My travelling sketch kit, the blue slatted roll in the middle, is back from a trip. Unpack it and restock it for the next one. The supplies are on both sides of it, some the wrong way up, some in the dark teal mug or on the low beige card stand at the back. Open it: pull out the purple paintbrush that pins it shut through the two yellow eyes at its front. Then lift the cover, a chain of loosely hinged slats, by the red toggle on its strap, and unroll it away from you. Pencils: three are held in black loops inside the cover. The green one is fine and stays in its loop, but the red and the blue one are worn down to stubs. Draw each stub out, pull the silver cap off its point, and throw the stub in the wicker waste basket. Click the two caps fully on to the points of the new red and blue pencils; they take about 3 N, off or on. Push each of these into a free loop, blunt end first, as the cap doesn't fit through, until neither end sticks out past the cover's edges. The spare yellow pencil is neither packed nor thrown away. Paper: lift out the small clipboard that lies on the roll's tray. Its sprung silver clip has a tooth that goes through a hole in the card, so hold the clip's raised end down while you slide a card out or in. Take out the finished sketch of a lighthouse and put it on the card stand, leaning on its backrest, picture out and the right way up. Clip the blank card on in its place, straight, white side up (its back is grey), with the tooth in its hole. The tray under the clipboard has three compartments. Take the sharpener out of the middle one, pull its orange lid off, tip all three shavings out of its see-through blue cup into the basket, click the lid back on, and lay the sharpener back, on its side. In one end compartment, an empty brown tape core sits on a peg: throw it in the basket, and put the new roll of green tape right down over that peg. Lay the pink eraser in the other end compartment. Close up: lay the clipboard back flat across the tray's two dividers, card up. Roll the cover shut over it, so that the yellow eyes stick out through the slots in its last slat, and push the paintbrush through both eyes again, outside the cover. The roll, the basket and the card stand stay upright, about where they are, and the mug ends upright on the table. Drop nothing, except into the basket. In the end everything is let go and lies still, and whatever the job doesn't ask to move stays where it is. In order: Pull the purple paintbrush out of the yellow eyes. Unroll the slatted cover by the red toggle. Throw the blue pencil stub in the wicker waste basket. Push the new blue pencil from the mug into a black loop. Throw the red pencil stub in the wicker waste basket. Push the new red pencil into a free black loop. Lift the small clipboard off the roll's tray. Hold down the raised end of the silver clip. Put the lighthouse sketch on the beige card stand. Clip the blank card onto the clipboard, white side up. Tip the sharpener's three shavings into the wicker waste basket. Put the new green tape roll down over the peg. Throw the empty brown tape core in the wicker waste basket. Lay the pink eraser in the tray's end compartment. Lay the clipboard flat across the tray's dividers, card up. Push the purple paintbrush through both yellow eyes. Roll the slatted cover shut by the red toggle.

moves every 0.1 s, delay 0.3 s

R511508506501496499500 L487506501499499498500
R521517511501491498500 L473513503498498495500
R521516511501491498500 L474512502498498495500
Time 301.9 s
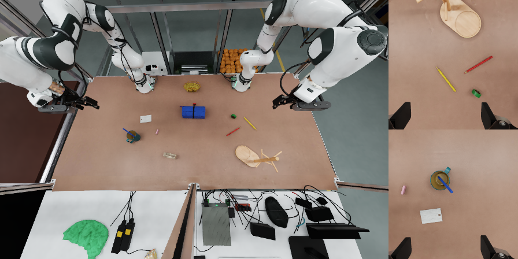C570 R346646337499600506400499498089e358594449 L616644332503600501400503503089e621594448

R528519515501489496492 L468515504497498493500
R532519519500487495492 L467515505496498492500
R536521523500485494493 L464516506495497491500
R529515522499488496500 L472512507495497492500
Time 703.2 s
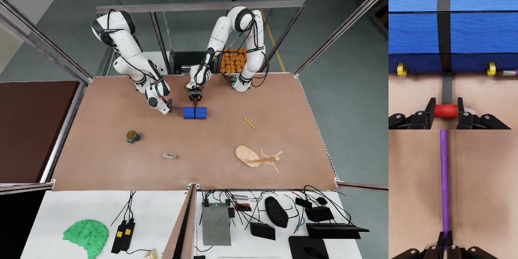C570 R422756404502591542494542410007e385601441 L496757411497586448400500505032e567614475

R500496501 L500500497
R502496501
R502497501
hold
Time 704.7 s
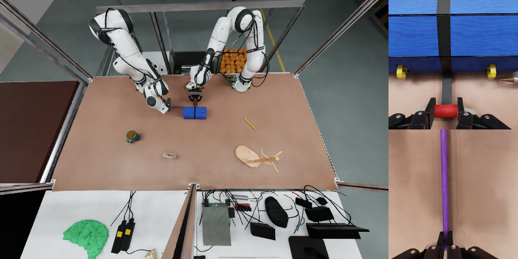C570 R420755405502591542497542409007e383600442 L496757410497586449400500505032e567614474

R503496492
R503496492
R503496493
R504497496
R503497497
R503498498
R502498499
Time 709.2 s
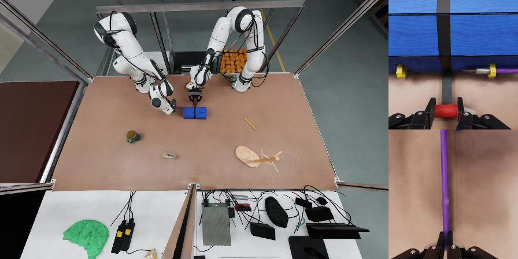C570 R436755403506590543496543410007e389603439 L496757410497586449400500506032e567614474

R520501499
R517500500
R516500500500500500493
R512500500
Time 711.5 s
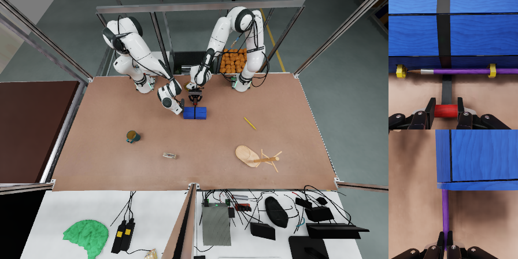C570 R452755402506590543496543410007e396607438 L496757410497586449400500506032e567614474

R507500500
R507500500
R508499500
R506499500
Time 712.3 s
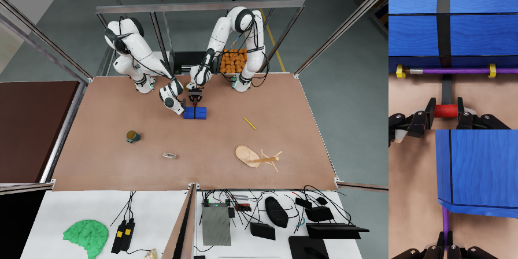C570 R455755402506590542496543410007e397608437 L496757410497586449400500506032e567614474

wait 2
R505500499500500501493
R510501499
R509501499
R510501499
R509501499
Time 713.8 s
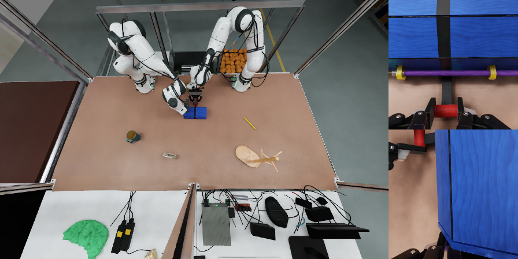C570 R462755402506590543496543410007e400610436 L497757410497586449400500505032e567614474

R498500498
R498500498
R498500498
R498501498
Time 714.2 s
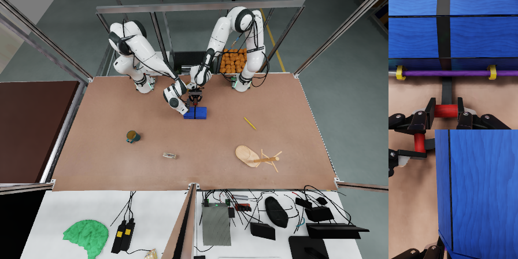C570 R464755402506590543496543410007e401611436 L497757410497586449400500505032e567614474

R498501498
R498501498
R498501499
R498501499
R498501499
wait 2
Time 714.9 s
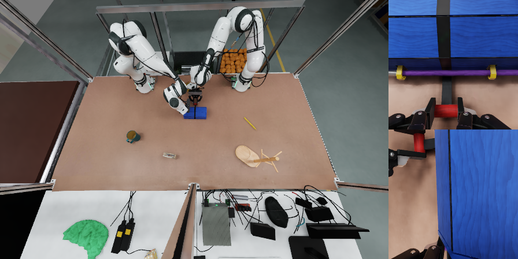C570 R463755402505590543496543410007e401611436 L496757410497586449400500506032e567614474

hold
R499501500500500500527 L500502500
R499501500500500500527 L500505500
R499501500500500500527 L500505500500500500527
R500500501500500500515 L500505500500500500527
R502498501 L500505500500500500527
R503498501 L500505500500500500518
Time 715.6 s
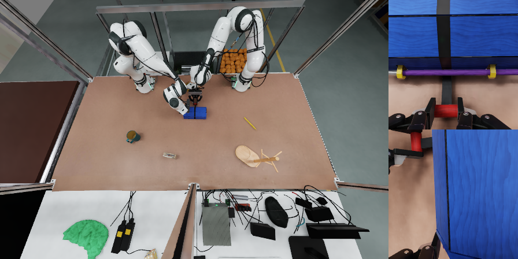C570 R463755401505590542495543410032e401611436 L496757411497586449400500506032e567614475

R503497501 L501505498500499500505
R502497501 L502505497
R502498500 L502505497
R501498500 L502505497
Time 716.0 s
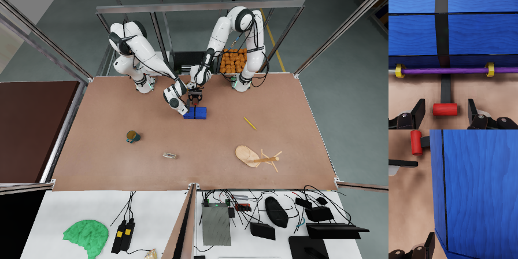C570 R463755402504590543495543410034e401611436 L496757411497586449400500506058e567614475

L502505497
L501505498
L500504499
L499503500
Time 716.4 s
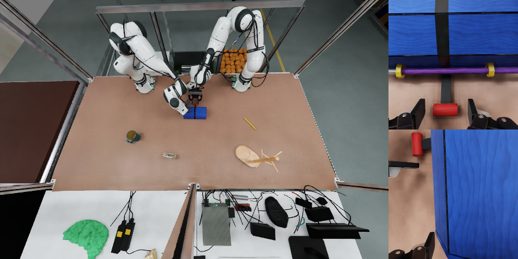C570 R463755401505590542495543410034e401611436 L496757411497586449400500506058e567614475

R490494501
R479489502
R471480501 L498489505
R463472502 L499478510
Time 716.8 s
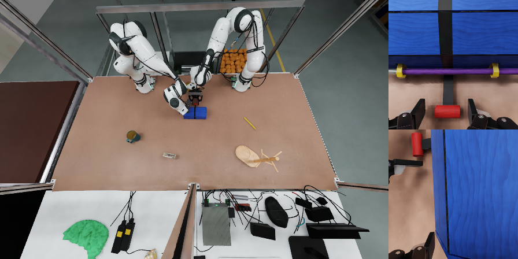C570 R463755401505590542495543410034e401611436 L497759410497586449400500505058e567614475

R467453500 L500462518
R473437499 L502447526
R481424497 L506435531
R486417495 L510430533
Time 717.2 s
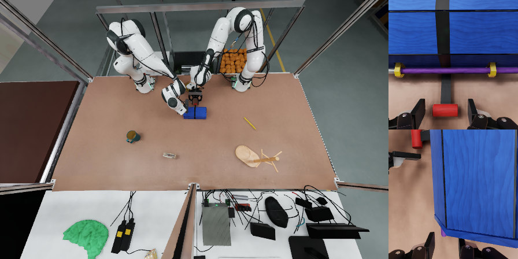C570 R457751400504591542495542410034e396608438 L495757412496586449400499505058e569613475

R489439498 L514447524
R492463500 L517467515
R494486501 L518485506
R494501502 L517495501500501497500
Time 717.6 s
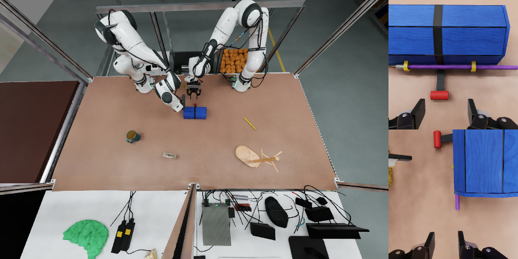C570 R454732398504591542496542410034e388602442 L493742419496585448400498504058e577606474

R494505502 L512497500500502497500
R496504501 L506496502
R499502500 L501495502
L498495501
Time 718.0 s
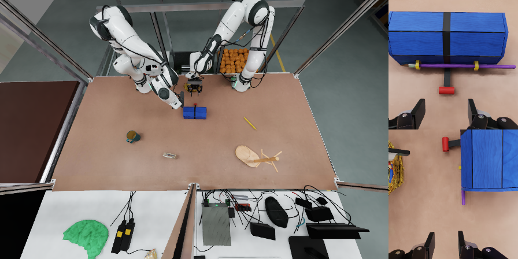C570 R453725398505590542495543410034e383599445 L497738421497586449400499504058e584602472

R502500499 L498497500
R502500499 L498498499
R502500499
R502500499
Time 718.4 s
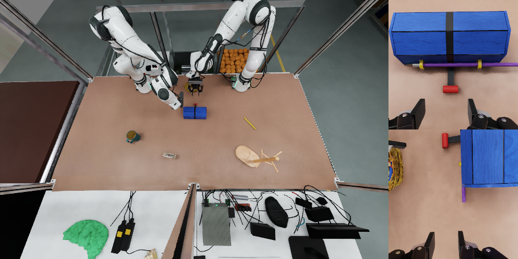C570 R452726398505590543495543410034e383599445 L497736422497586449400500506058e585601472

R502500499
R502500499
R501500498
R501500498
R501500498
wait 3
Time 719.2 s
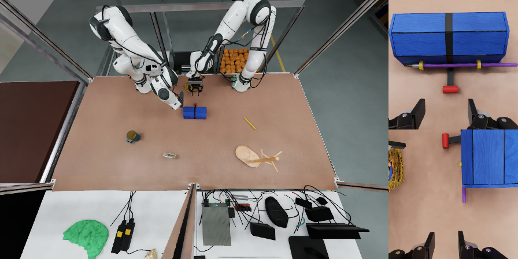C570 R452726398505590543495543410034e383599445 L497736422497586449400500506058e585601472

hold
hold
hold
hold
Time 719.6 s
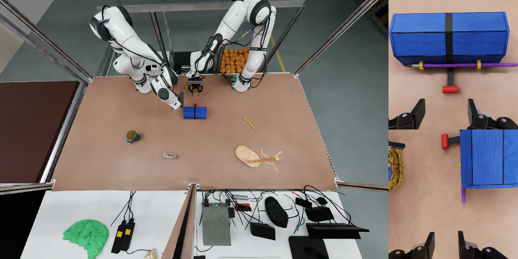C570 R452726398505590542495543410034e383599445 L497736422497586449400500506058e585601472

hold
hold
hold
hold
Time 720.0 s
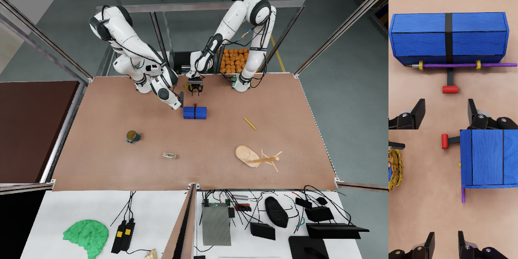C570 R452726398505590542495543410034e383599445 L497736422497586449400500506058e585601472

hold
hold
hold
hold
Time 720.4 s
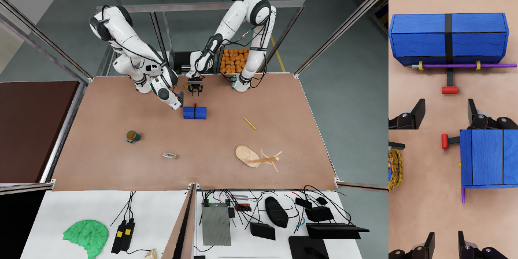C570 R453726398505590542495543410034e383599445 L497736421497586449400500506058e585601472

done
